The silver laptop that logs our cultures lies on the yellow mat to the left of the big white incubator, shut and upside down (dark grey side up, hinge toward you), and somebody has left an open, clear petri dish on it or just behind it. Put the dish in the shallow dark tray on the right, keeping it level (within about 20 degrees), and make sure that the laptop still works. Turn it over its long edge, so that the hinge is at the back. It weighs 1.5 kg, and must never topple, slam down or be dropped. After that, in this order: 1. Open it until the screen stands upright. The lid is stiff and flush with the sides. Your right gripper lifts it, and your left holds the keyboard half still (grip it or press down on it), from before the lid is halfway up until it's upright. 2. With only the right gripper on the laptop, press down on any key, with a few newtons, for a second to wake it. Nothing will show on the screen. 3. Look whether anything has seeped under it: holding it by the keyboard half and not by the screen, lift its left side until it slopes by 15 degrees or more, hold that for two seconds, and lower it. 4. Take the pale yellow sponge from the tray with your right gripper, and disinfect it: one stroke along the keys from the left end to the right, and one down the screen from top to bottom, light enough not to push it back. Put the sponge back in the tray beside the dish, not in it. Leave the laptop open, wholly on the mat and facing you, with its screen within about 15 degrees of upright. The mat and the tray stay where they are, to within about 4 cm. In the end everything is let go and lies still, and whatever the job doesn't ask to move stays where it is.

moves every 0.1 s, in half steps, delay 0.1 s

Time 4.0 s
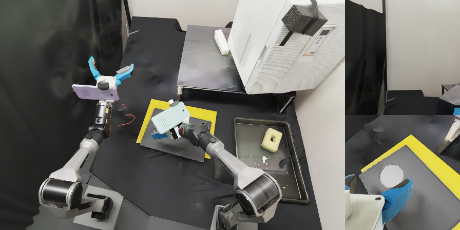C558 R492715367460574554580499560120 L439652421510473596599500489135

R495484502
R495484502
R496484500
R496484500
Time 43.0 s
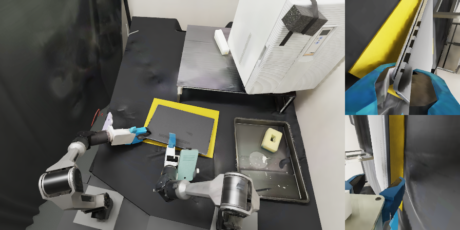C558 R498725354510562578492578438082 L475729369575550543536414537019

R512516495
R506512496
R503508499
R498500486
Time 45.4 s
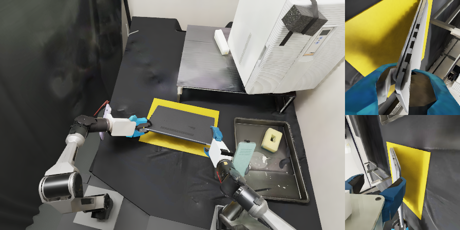C558 R541702351501565576486575436085 L477714372573557538524427564016

R485498531507494504500 L502434546495480491490
R483514552509494504500 L499438547496482494490
R482512554509494504500 L498448541499484493490
R480518550508492502500 L497458534502488492490
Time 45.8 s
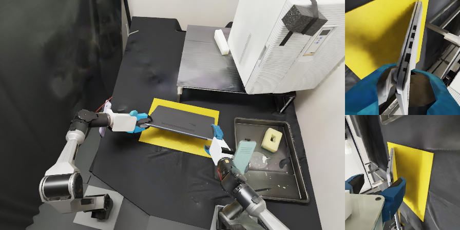C558 R541704355500564577484576437085 L478709375570559539521430568015

R482514547506492501500 L497464528504490491490
R485512544506494501500 L498466526504490491490
R485504535506496501500 L497466525504490491490
R485502531506496501500 L497466525504490491490
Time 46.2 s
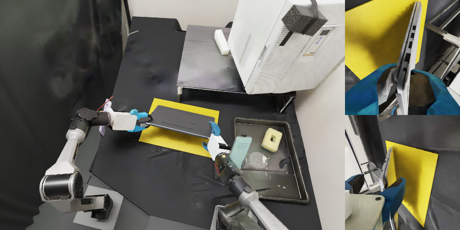C558 R541709361499564577485576437085 L478709375570560539521431569014

R487500527505496503500 L497466525504490491490
R486502524505494503500 L497468523504492491490
R486502520504494502500 L498472521504492493490
R487502518504494502500 L497476519503494495490
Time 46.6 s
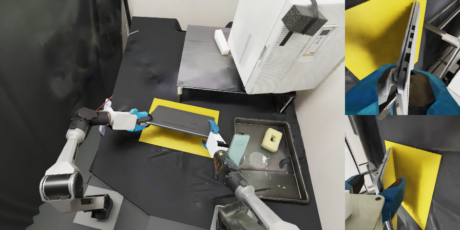C558 R540711364499564577485576437085 L478708376570559540519430569014

R488500519504496502500 L496484513502494496490
R488502519504496502500 L496494509
R488498514 L495498506
R488494510504496502500 L493500505
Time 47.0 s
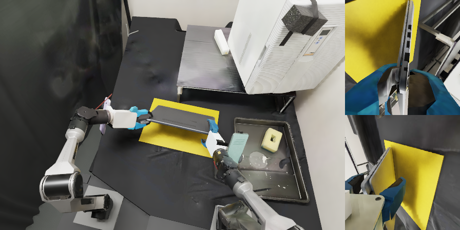C558 R540713366499563577485576437085 L478705378571557541516430569013

R488492505 L494500504
R488492505 L496500505
R488494505 L496500505
R489494504 L496500505
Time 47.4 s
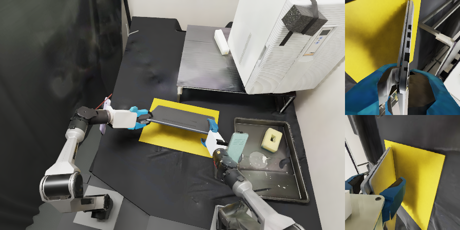C558 R540713367499563578485577438085 L478705378571557541516430569013

R489494504 L496500505
R495494502 L496500505
R497496501 L496500503
L496500503
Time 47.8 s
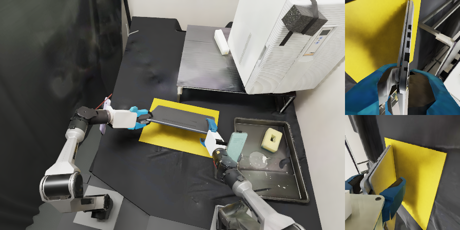C558 R539713367497562578485577438085 L478705378571557541516430569013

L496500503
L496500503
L496500503
L496500503
L496500503
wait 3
R499498502500500500491
R499498502500500500491
R500498500500500500482
R500500500500500500482
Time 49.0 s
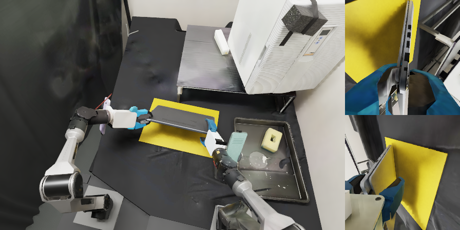C558 R539712367497562578487577438074 L478705378571557542516430569013

R502500501500500500482
R502500501500500500482
R500500500500500500482
R498500499499500502482
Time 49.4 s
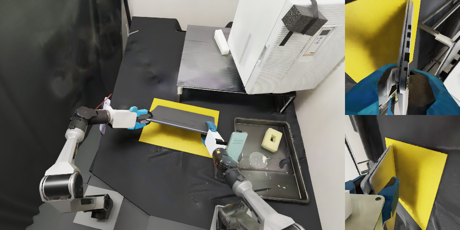C558 R539713367497562578487577438046 L478705378571557542516430569013

R498500499499500502482
R497500501500500500482
R500500500502500501482
R499504497500500500485
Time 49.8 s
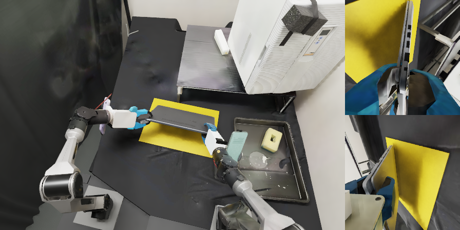C558 R539711368497562579486578438019 L478705378571557542516430569013

R500510496498500499488
R500508496497500501493
R503508495497502501493
R502502496497500501493
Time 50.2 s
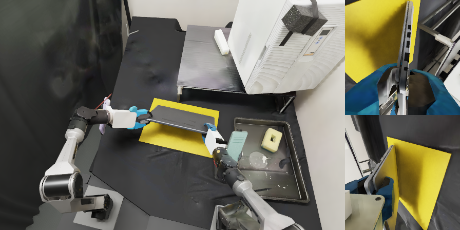C558 R539711368497561579487578439016 L478705378571557542516429569013

R501496498 L502498501
R502490496496496503490 L501494494497498501490
R500486491497494505490 L501492489496496503490
R501484485497494505490 L500490478495494502490
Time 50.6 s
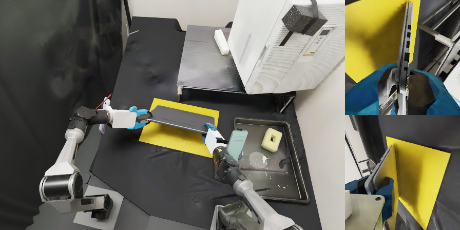C558 R539711368496563578487577437016 L478705378570558542516430569013

R499482479499494506490 L498492472495494502490
R500482473499492506490 L498492463496494503490
R502484468497492505490 L499492457496492503490
R502484461496492507490 L497492447498492504490
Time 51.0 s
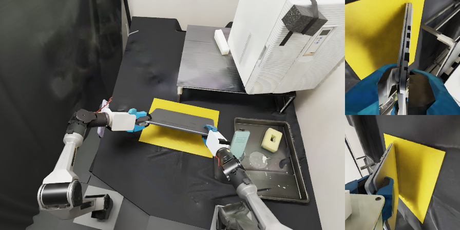C558 R538710364490564576488575435016 L477703373567560543515432572013

R501484453496490507490 L495492442497490505490
R498484441494488508490 L492492429498488508490
R493484432493486510490 L490492421499486511490
R491488451496490509490 L489494446502490510490
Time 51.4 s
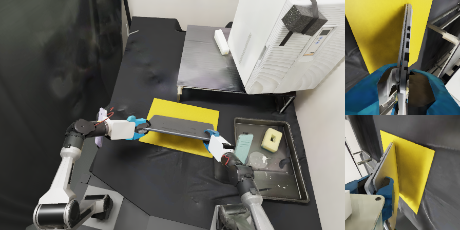C558 R538708357483566573490573432016 L477702362563563545511434575013

R487490449493490510490 L484494447504490511490
R486490442490490511490 L482494442503490513490
R485492448490492511490 L484494452504490511490
R481492444485490513490 L481498448502490514490
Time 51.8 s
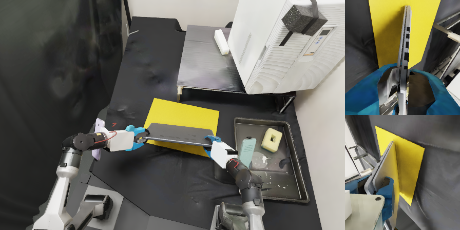C558 R538707349477568570493570429016 L476700351558565548508436577012

R480492441481488511490 L479500447501490516490
R481492448481490511490 L478500458501490516490
R478492449481492511490 L476502463501492516490
R476492453483494512490 L475500470504494515490
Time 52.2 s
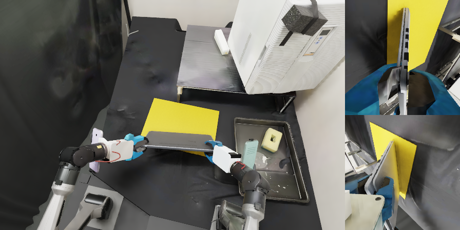C558 R537706342473571565497566425016 L476699342553568550505439579012

R477492455484496510490 L473502473504494515490
R477492460484496510490 L474504480504496515490
R477492464485498508490 L476502486506496514490
R479494465486500506490 L477504489506496514490
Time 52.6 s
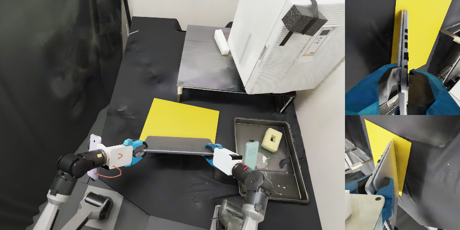C558 R537705338471574560499563422016 L475698337550570551503439580012

R480494468486502506490 L476502490509496513490
R484492470486502506490 L478502491509496513490
R485492472487502505490 L478502494507498512490
R483492476486506502490 L479500498510496512490
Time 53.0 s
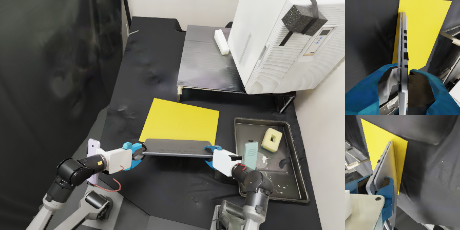C558 R536705335472577557500560420016 L474698334547570554501439579012

R486488480483510498490 L479496503514494512490
R487490485487510500490 L481496506513494509490
R492490489490508502490 L484498510512498508490
R493494492494504504490 L488500512509500509490
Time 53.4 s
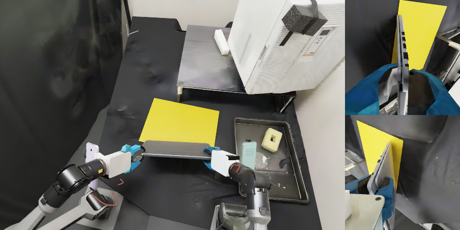C558 R535704333476581553501555416016 L473697332544569558499436577012

R493494492496504505490 L488502510507502508490
R494494495496504505490 L488502512507502508490
R494494495496504505490 L489502513507502508490
R495494496496502505490 L490502511507502508490
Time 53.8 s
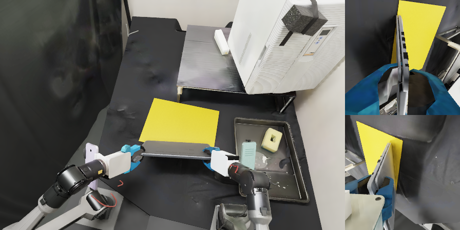C558 R535704332477582553500554416016 L473697333544569558499436577012

R495496496497502505490 L491502509505502507490
R495496496 L492504507505502507490
R495496497 L492504507505502507490
R495496497 L492504507504502506490
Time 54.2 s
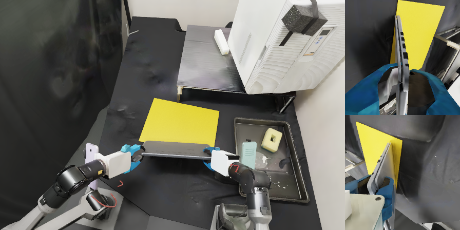C558 R535704332476582552500554416016 L473697333544568559499435576012

R496496500 L493504505504502506490
R496498500 L492506503502502505490
L495506502
L496506500
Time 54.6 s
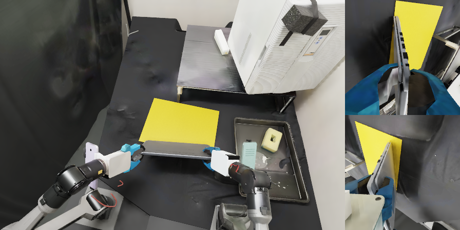C558 R534703332476582552498553415016 L472696334544567559500434575012

L496506498
L496506498
L496506498
L496504498
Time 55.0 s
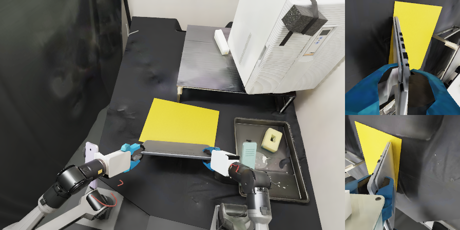C558 R534703332475582552498553415016 L472696334544567560500434575012

L497504496
L497504496
L497504496
L497504496
L497504496
L499504497
L499504497
L499504497
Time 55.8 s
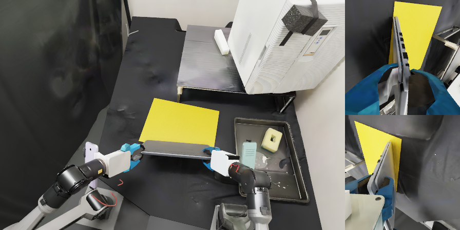C558 R534703332475582552498553415016 L472696334544567560500434575012

L499504497
L499502497
R498496499 L496502498499500502540
R496494498500502500490 L494502499499500502540
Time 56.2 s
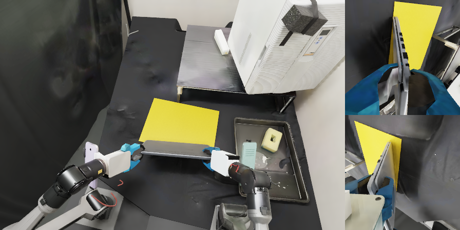C558 R534703332475582552498553415016 L472696334543567560500433574016

R495488497501504503490 L466504506500488500540
R492482498 L448510506495476496520
R491482500 L449516504494474495506
R487474500504506506490 L439524506493470492500
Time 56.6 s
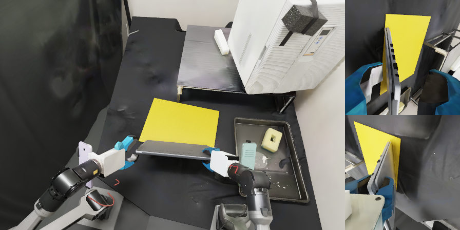C558 R534703331476582551497552415016 L465694338538564567496429570059

R481464502505506507490 L432528507494468490500
R483464503505506509490 L443528503494472490500
R471450504505508513490 L445528504493472492500
R462436504506510519490 L444528506492470494500
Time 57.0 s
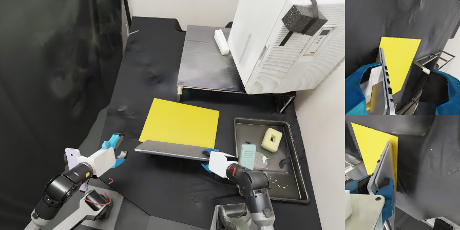C558 R532702329476583550493550413016 L451695341526562574482428566060

R462434508509510518490 L454526504492474494500
R452418512507512526490 L454528504487470491500
R438402516506514534490 L454530508481466488500
R429390518507516541490 L471534510473464478500
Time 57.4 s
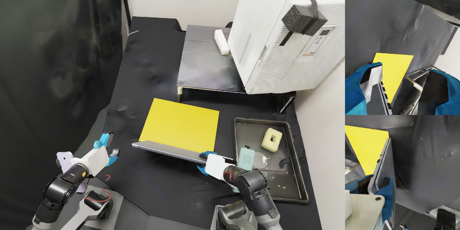C558 R528700324474586544481540410016 L440696344513561578470428562060

R421380528513516546490 L497534510470468470500
R425380530512522548490 L525530512471474459500
R430384533509526549490 L538526514476474455500
R437384542509528549490 L536524518476472453500
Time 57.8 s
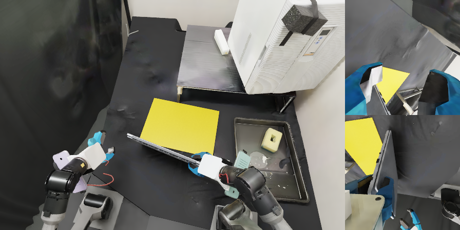C558 R519695321464584540464527411016 L433700347504570572450439562060

R445384553509530545490 L539520519480472450500
R451384563510532543490 L536518522483470449500
R455382569510534543490 L537516525485470448500
R465386572510536543490 L538514527485470448500
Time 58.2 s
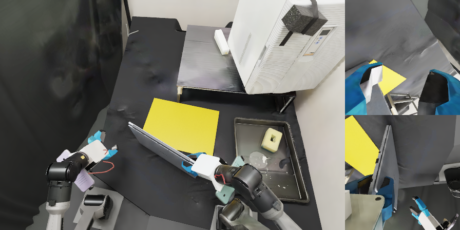C558 R513691321459583537446510417016 L434703350507575566430456556060

R472388575510536543490 L538516527485470448500
R480388586514536545490 L536520527486470446500
R486388596515536546490 L536520527486470446500
R494386606521536548490 L536520527487472445500
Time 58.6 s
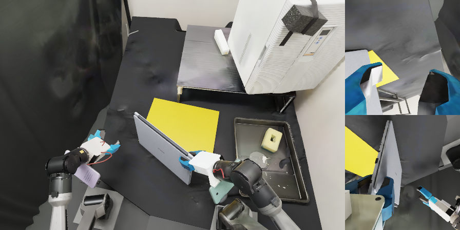C558 R511687323454581535430491429016 L434705354512576564414476545060

R494392598529526536490 L534514521490480457500
R498392604532524534490 L532512520490480457500
R506394614533528536490 L532514525489478454500
R507398608536524531490 L531512519491482460500
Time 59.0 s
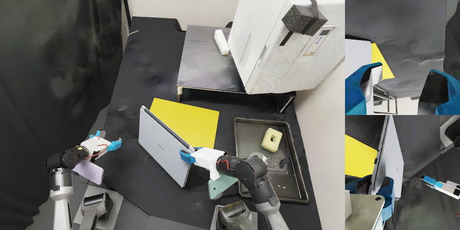C558 R511684328447576538422475442016 L435707357517577562406493534060

R512398615537526534490 L531510522492480458500
R523400625538530536490 L531510524492476454500
R523402616540528528490 L530508521493482461500
R532402621540532531490 L529508523492480458500
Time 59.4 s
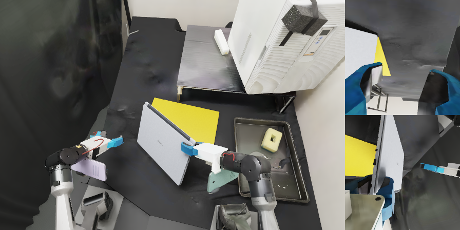C558 R512682335440568542422461451016 L435710359522576561403509524060

R542410632536532531490 L528508525491478455500
R540416618535526524490 L527506522494482463500
R548420624533526523490 L527504522493482461500
R547428612531522519490 L526502520495484464500
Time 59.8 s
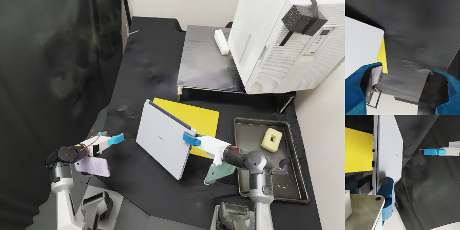C558 R513680345435558550424450458016 L436711361527575561404523514060

R553438620522522520490 L525504521492480458500
R557446624515522519490 L526506524491478455500
R554446613514520516490 L524504523492480458500
R557456606510522516490 L525504526492478454500
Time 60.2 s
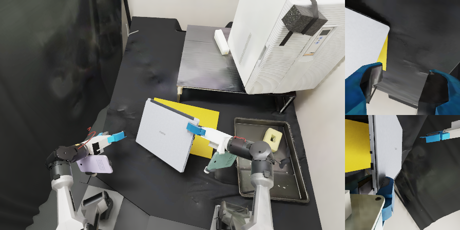C558 R517681356432551552428439466016 L436713363531573561407537504060

R561464603504524515490 L524506528491474451500
R565474594499530515490 L524506532489472446500
R568480585495534515490 L523506534488470443500
R572488571491536513490 L523504536488470443500
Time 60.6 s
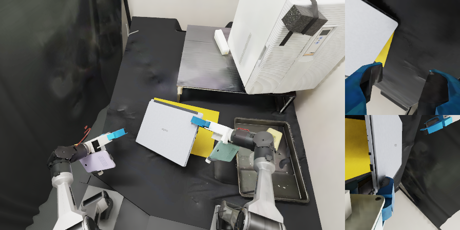C558 R522685364431551551433428481016 L437716366537569561416553491060

R576496562489536513490 L521504535488470443500
R577500551488536510490 L519504534486470442500
R576502544489534508490 L517502533487470445500
R564490543499528502490 L516498526491478455500
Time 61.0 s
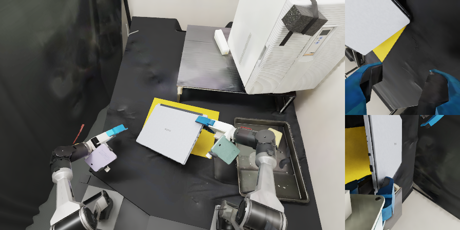C558 R528692367433554551440420505016 L438719370544564562433570475060

R561488539502526501490 L516498526490478457500
R557488537504524497490 L514500525490478457500
R557488537504522497490 L515500523491480460500
R557488539506520496490 L514498522492482462500
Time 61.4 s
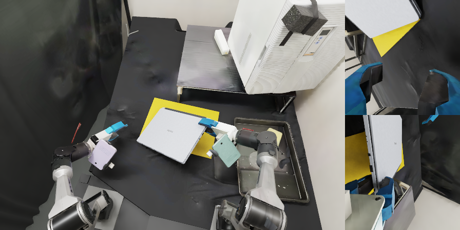C558 R532697366434556550446418519016 L439721372548560564448578465060

R555486538507518495490 L512496521494484468500
R553484537510518494490 L511496519494486471500
R550480538512516490490 L511496514495488473500
R550482538513514491490 L510494512495490478500
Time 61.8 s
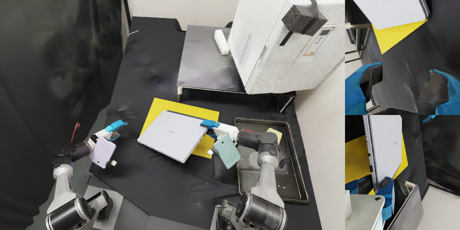C558 R534700365435557550450418528016 L439722374549558565458581460060

R550482538512514490490 L511494510496492480500
R551486536512516490490 L511492510497494483500
R549482537513514491490 L511492510499494484500
R549482537514514489490 L509492509499494484500
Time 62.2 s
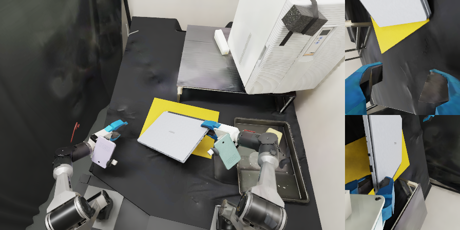C558 R535701365435557550451418531016 L439722374550557565461582458060

R547480536514512489490 L508492506500496487500
R546478538514512489490 L507494504500498491500
R544478537514512489490 L506496501
R544478537514512489490 L505498498
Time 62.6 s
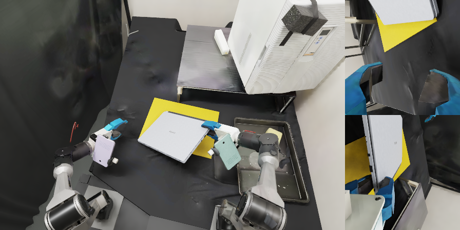C558 R535701365435557550451418531016 L440721376551554567467584457060

R540478536513512491490 L505500498
R532480529511510492490 L506500496
R523482522510506494490 L504500497
R509484513506502496490
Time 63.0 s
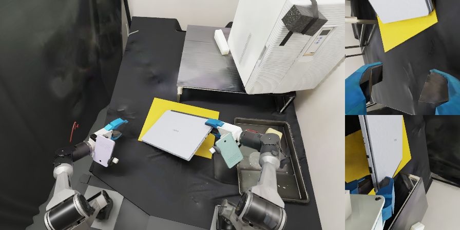C558 R540701368440558555450419531016 L440721376552554566467584457060

R498488504
R491490500
R490494497
R490494497
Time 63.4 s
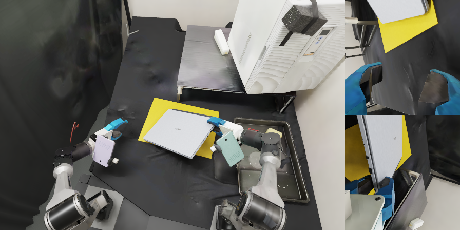C558 R542700370442558557449419530016 L440721376552554566467584457060

R490496497
R490496497
R493496496
R493498496
R495498497
R495498497
R496500498
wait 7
R503512499500498500506
R508522497500496500500
R514536503500492500500
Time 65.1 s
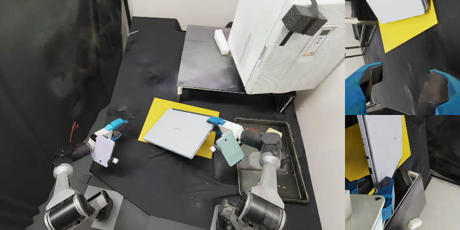C558 R542699370442558557448419529016 L440721376552554566467584457060

R520550505498492499500
R522562518497490496500
R520572528497488492500
R518578540498484490500
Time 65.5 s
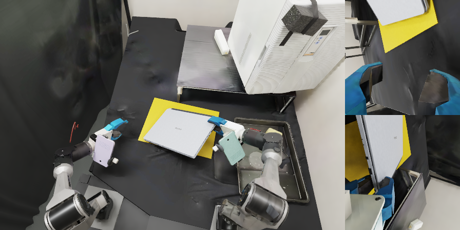C558 R544703373439556556450418528016 L440721376552554566467584457060

R515582547498484490500
R510586552498484490500
R506590552496484489500
R504600546493484488506
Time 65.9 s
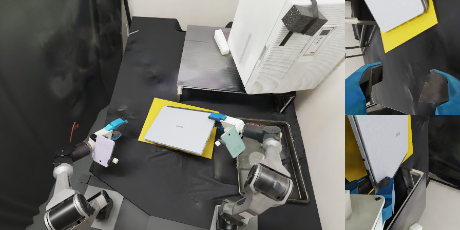C558 R546710383436555554448417522017 L440721376552554566467584457060

R503608535491486487500
R505602513489488486500
R504602497489488486506
R504604488487488485500
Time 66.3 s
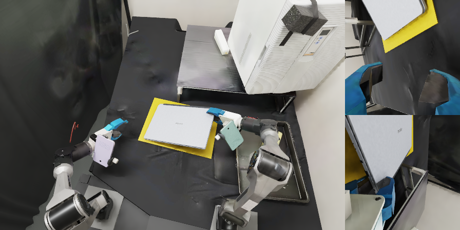C558 R545715392433553552448417518020 L440721376552554566467584457060

R504606487487488485500
R503604479487488485506
R503600472486488484500
R502598468486488484500
